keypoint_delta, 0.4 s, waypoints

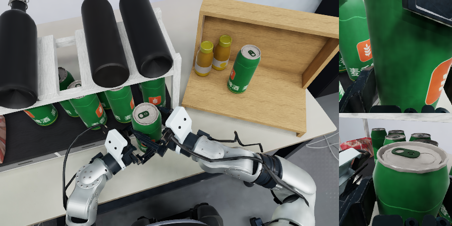R -57 463 249, -86 4 52, 52 1 86, 66. L -49 528 248, 71 5 70, 70 -3 -71, 66. Camera 681, 0 87 50, 100 0 0

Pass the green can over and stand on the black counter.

R501505500489503483510505518 L503496500490498511509494491
